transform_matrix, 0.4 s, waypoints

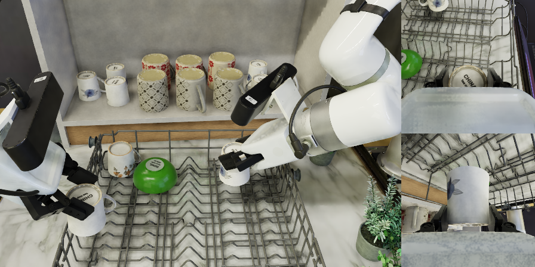R -108 -68 170, 50 58 -65, -76 65 0, 55. L -221 190 191, 6 -69 -72, -100 -6 -2, 58. Camera -619 48 601, 80 -8 -59, -9 -100 1
right matrix: -0.417 -0.761 0.497 -0.108 -0.494 0.649 0.579 -0.068 -0.763 -0.004 -0.646 0.170; gripper: 0.055
left matrix: 0.030 -0.998 0.055 -0.221 -0.717 -0.060 -0.694 0.190 0.696 -0.019 -0.718 0.191; gripper: 0.058

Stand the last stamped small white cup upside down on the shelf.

right matrix: -0.465 -0.701 0.540 -0.088 -0.448 0.713 0.539 -0.083 -0.763 0.009 -0.646 0.190; gripper: 0.040
left matrix: 0.097 -0.989 0.110 -0.206 -0.699 -0.147 -0.699 0.194 0.708 -0.009 -0.706 0.221; gripper: 0.040
